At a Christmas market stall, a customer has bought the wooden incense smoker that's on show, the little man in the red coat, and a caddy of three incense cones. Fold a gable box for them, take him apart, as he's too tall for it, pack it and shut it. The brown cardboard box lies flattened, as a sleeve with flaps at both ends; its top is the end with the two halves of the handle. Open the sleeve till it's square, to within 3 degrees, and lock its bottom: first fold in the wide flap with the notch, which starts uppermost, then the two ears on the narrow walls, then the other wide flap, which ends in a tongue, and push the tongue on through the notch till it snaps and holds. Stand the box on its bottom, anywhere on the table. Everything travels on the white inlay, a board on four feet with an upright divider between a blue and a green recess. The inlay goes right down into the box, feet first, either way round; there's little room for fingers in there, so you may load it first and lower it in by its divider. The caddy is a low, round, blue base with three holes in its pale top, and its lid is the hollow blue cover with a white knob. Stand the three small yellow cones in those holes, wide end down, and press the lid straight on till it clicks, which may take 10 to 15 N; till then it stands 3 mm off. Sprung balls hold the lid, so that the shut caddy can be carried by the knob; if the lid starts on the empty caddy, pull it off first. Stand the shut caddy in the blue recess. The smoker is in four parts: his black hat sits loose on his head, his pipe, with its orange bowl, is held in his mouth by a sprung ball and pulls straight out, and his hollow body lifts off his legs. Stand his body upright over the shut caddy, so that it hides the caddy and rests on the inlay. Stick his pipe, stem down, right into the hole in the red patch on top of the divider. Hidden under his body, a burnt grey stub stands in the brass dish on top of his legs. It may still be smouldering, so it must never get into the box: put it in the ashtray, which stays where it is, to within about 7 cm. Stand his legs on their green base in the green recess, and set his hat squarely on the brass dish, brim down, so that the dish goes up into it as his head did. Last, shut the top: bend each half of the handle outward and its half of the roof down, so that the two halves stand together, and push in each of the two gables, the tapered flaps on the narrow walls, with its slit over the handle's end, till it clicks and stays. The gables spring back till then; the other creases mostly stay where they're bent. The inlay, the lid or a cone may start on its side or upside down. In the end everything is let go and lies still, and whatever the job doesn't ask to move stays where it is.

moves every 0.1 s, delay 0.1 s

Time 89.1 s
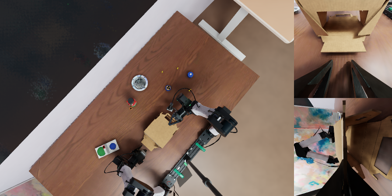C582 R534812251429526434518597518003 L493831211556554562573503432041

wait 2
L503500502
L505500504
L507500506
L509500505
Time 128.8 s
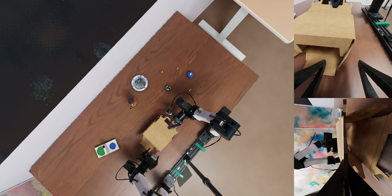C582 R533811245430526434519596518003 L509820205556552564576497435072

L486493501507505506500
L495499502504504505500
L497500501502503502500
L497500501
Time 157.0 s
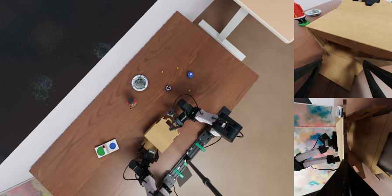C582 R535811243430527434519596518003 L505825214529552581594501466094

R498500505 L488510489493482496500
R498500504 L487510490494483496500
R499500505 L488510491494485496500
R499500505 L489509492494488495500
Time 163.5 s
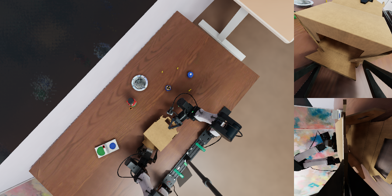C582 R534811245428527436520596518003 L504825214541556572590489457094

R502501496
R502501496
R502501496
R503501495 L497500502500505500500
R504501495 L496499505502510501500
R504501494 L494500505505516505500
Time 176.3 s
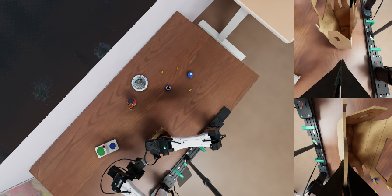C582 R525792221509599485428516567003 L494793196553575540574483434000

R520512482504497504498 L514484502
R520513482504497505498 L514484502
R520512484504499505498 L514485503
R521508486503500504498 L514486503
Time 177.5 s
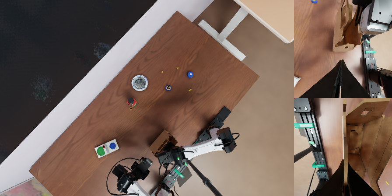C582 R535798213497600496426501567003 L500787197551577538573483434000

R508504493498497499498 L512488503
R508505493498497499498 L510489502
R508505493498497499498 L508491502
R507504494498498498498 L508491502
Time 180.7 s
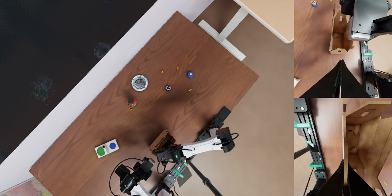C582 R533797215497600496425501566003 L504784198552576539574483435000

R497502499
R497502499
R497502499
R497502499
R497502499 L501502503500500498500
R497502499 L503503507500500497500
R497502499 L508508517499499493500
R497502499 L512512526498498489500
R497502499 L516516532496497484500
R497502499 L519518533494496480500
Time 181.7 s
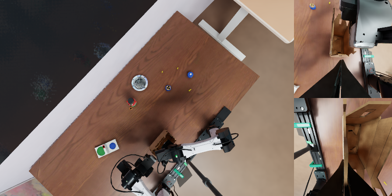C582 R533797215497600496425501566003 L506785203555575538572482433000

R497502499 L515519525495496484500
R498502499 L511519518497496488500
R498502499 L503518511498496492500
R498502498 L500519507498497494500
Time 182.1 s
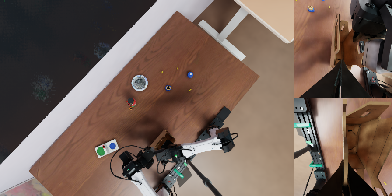C582 R532798216497600496425501566003 L509789212561569538570475433000

R499502498 L494515509498498495500
R499502498 L489511512498498496500
R499502498 L483510516501498499500
R499502498 L479507519504498503500
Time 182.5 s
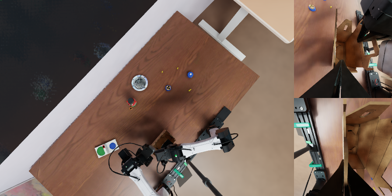C582 R532798216497600496425501566003 L507792215562568538570473434000

R499502498 L480511519505499504500
R499502498 L480515517505499504500
R499502498 L482522514503499502500
R499502498 L484525512
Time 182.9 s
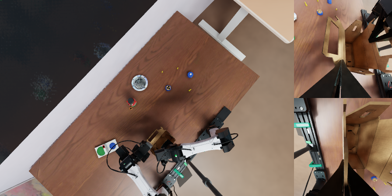C582 R532798216497600496425501566003 L501794221557569543572483433000

R499502498 L488529508
R499502497 L490531506
R500502497 L494524502
R499502498 L498518498498499498500
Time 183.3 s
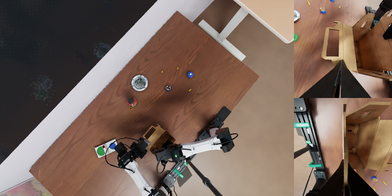C582 R532798216497600496425501566003 L498800225556570545572486432000

R499502497 L499510494497499498500
R499502497 L499505491497499497500
R499502498 L495492487497499497500
R499502497 L490479484
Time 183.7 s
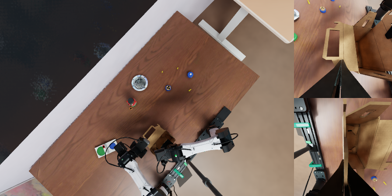C582 R532798216497600496425501566003 L498801224557569544572483433000

R499502497 L483468478
R499502497 L481464470504500504500
R499502498 L482469469505501505500
R500502498 L484475474505502507500
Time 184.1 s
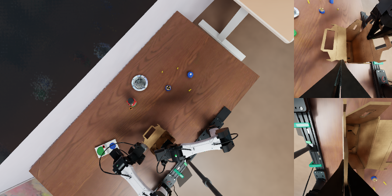C582 R532798216497600496425501566003 L495790216560568543573477435000

R499502497 L489489484504503506500
R499502497 L492497491503503505500
R499502497 L494501495502502503500
R499502498 L495502496
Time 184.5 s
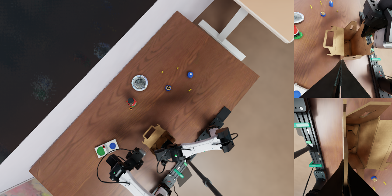C582 R532798216497600496425501566003 L493785212558568544572482433000

R499502498 L495502496
R500502497 L495502496
R499502497 L496502497
R499502498 L498502498
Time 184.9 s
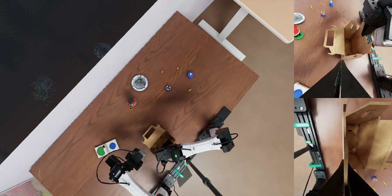C582 R532798216497600496425501566003 L492785211557569544572483433000

R499502498
R499502497
R499502497
R499502498
R499502498499498499528 L496502500498495499514
R499502497499498499528 L493503500496491499507
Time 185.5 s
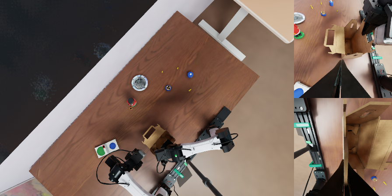C582 R532798216497600496425501566008 L492785211557569544572484433002

R500492498498499503517 L484506501492480497510
R500479498497499507500 L478508500488470494505
R500470498496499511500 L473510498484460491517
R500463498495499514500 L472512497482454488512
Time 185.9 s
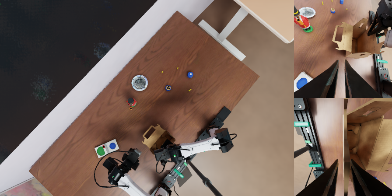C582 R532798216498600496425501566030 L484787212546572552584483448016

R501455499494500517500 L471513496481451486518
R501452499493500519500 L471514495480449484513
R500450499493500520500 L470515495480447483518
R500450499493500521500 L469517494480446484512
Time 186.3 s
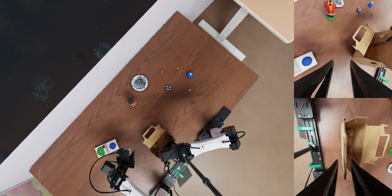C582 R532787216483598492425493566030 L472790212525578558596475493040

R503464505494504515500 L468518493481445484518
R505476512495509509500 L467518493481445485513
R512486529495522504500 L467519493481446486518
R519492542494533500500 L464520495481446488513
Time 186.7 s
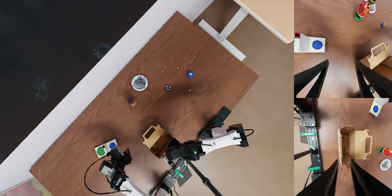C582 R533778218470595488429486569030 L461793211505585552583468545064

R527491554493543499500 L460519498481446490518
R529488559492549499500 L460518500481446491513
R530488563492552500500 L459517499482446493512
R529488563493552500500 L460517497482446493507
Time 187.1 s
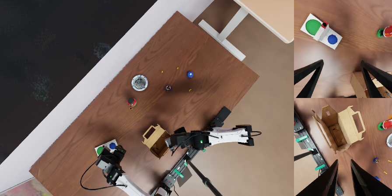C582 R540776236470595496465493593030 L449798210492594534547473584086

R531490563493552499500 L462517497482447494500
R530490563493551499500 L462516497482448496500
R529490563494551500500 L467515499484455498500
R527489562495550501500 L471513499486461500500
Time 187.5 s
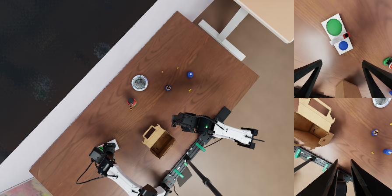C582 R551775259477597505521500598030 L438801209490599511499488599091

R525495562495549501500 L478511500489469501500
R525501562495549500500 L482510501491475501500
R525508560495548500500 L488509502493482501500
R524513559496548500500 L491509502494487502500
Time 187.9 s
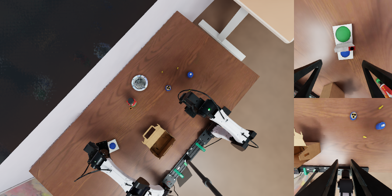C582 R561777280486599509569503572030 L431803208490600499470498595091

R522521557498546499500 L495508502495492502500
R522528556498545499500 L498508502496495501500
R521536549498541498500 L499508502496497501500
R522545541497538497500 L500509502496498500500
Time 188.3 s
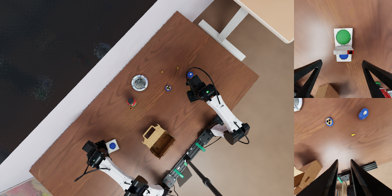C582 R568786300493599509595504532030 L429803208489599497463499593091

R519548529497530497500 L500509503496498500500
R516546521498525497500 L501508503497498500500
R513537514499519497500 L501504502
R511530511499516498500
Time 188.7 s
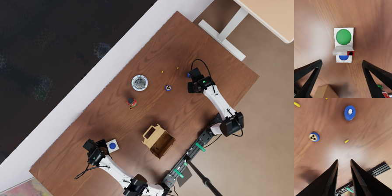C582 R573803310498600507600502503030 L429805209490599494462502592091

R509520508500512498500
R507513506500509498500
R505506503501506499500
R504503503501505499500
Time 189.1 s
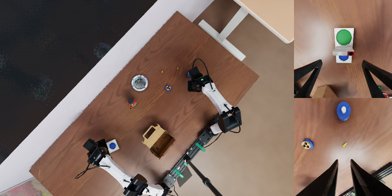C582 R574810312500600505600501493030 L429805209489599493461502592091

R505501502501504499500
R504500502501503499500
R504500502502503499500
R503500502
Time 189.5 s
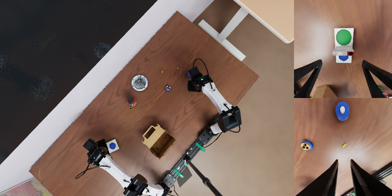C582 R575810313500600505600501491030 L429805209489599493461502592091

R503500501
R502499500
R502498500
R501497501
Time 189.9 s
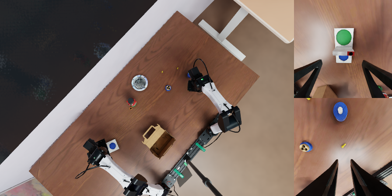C582 R575811313501600505599499489030 L429805209489599493461502592091

R500497501
R499497501
R499497500
R499497500
R499497500
R499498500
hold
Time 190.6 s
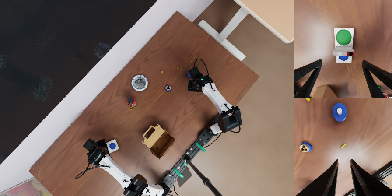C582 R576810313501600506599500489030 L429805209489599493461502592091

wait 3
L499504501
L498508501
L498516501
L498522502
L501526500
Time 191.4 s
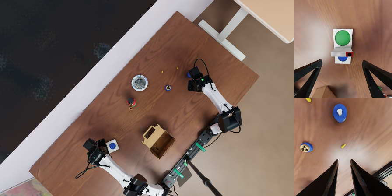C582 R576810313501600506599500489030 L428806210488599494461500592091

L504526497498500497500
L505523497498500497500
L504519497
L504518497
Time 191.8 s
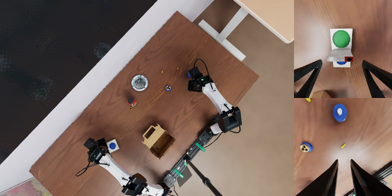C582 R576810313501600506599500489030 L427811210488599494461501592091

L505519497
L505519496
L505518496
L505514496499500498486
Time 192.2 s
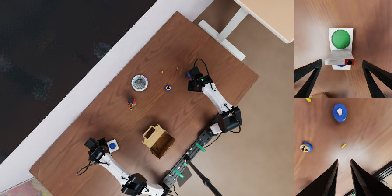C582 R576810313501600506599500489030 L427814210488599494461501592091

L505512496499500498486
L505509496499500498493
L504507497
L504507497
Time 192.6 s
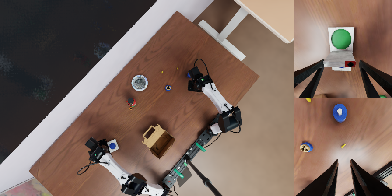C582 R576810313501600506599500489030 L428816210488599494461501592078

L504507497
L503505498499500499476
L502502499500500499476
L501501500500500500488
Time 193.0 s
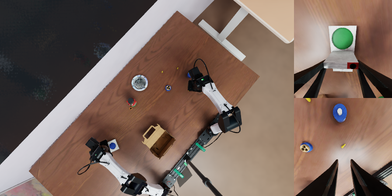C582 R576810313501600506599500489030 L428817210489599493461502592065

L501501500500500500491
L501500500500500500491
L501500499500500500491
L501500500
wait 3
L501497500
L501494500
L500489500501500501490
L500484500502500502490
L500480500502500503490
L500476500503500504490
L503475502503505504490
L505474505503509504490
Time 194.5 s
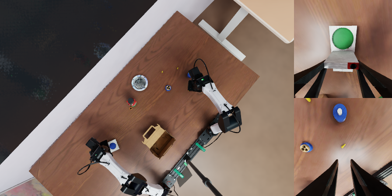C582 R576810313501600506599500489030 L429817209490599493461503592064

L510472513503522504490
L516471519503532504490
L522471525503542504490
L525472527503548504490
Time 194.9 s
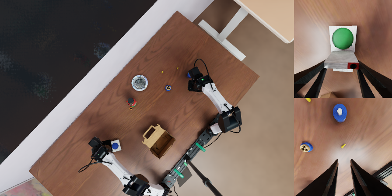C582 R576810313501600506599500489030 L434815212489599495480503598064

L527474527503552504490
L528476527503554504490
L529477527503554504490
L529477528503554504490
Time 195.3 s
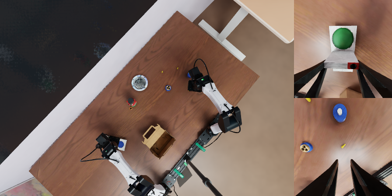C582 R576810313501600506599500489030 L443813220488599502529502596064

L530478529503554504490
L530478530503555504490
L531479530504555503490
L531480530504555503490
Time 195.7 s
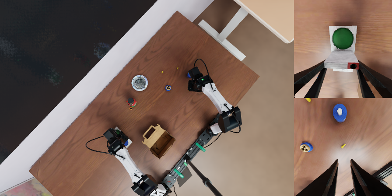C582 R576810313501600506599500489030 L453813229491599506574502567064

L531481529504555503490
L531481529504555503490
L531483529504554502490
L530484531505554502490
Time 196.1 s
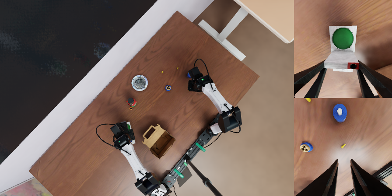C582 R576810313501600506599500489030 L465813236497600509598501520064

L527487533505553502490
L527493532504553501490
L524499528503548500490
L522500525503544500490
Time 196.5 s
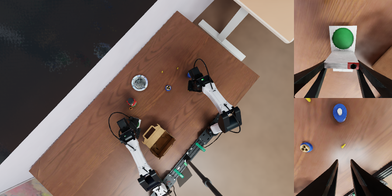C582 R576810313501600506599500489030 L474812244502599510595501469064

L517499522504536500490
L514497520504530500490
L509495516504522500490
L506494514504516500490
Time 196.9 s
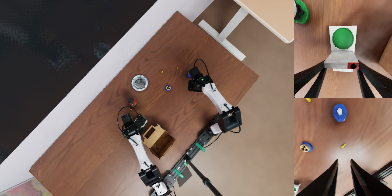C582 R576810313501600506599500489030 L480815249505599509579501438064

L504497512503510499490
L502500511503506498490
L502503510502504498490
L502504509501503498490
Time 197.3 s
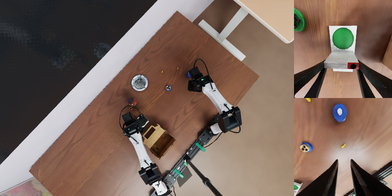C582 R576810313501600506599500489030 L481816249506600508573501431064

L502503508501503498490
L502502508501502498490
L502502507
L502502506
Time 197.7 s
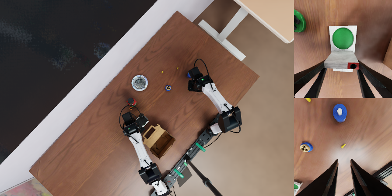C582 R576810313501600506599500489030 L481817250506599508572501431064

L502502506
L502502506
L502502504
L502501502
L502501501
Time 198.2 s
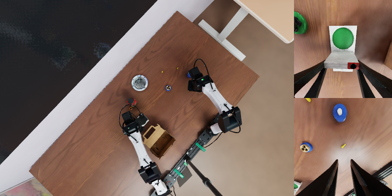C582 R576810313501600506599500489030 L481817251507599509572501430064

L502501501
hold
hold
hold
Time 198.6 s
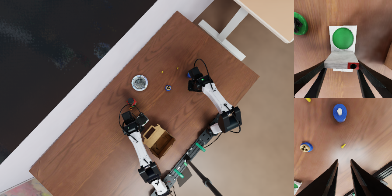C582 R576810313501600506599500489030 L481817252508599509571501430064

hold
R500501500498502501500 L501501500500500500522
R500503500497504501500 L501501500500500500522
R500507501495509503500 L500491499502500501515
R501511501492514504500 L497479498504499502500
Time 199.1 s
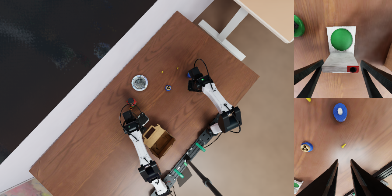C582 R575810313500600506599501488030 L482819252509599508571499429084

R501516502489519505500 L497467498506499503500
R500519502487522506500 L497455498509499504500
R498518504487524507500 L494450496509496504500
R497516505487525508500 L493450493508493504500
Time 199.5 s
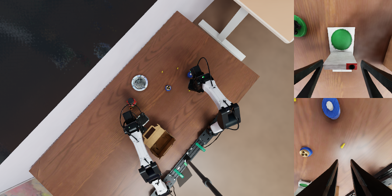C582 R576815313496600497596503471030 L482815252508599510571501429085

R496516505487525508500 L488447484507485503496
R496516505487525508500 L484440477507477502500
R496516505486525508500 L477435463507464502492
R496516505486525508500 L470435452508454502494
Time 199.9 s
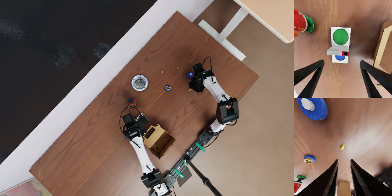C582 R577820313488598487585504448030 L482804248506599512577503437081

R496516505486525508500 L467449442507447502492
R496516504486525508500 L468463436506445501494
R496514505489522507500 L468478433505443500491
R496511506491518506500 L466485434505442501494
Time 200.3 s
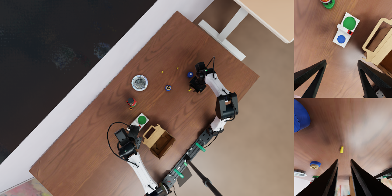C582 R577824313477595478570501429030 L474791230500598519598504479070

R496508505494512504500 L467491434504443501493
R497507504495507502500 L469493435504444502500
R498506504496504501500 L472495441503448502500
R499505504497503501500 L475495447503453503500
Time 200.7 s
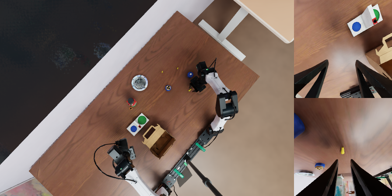C582 R576826313472593477562499422030 L465791211492598519595502532062

R499505505498503501500 L479495457503460503500
R499504505 L483495463502466503500
R500503503 L487493471502474504500
R500502503 L489492477501480505500
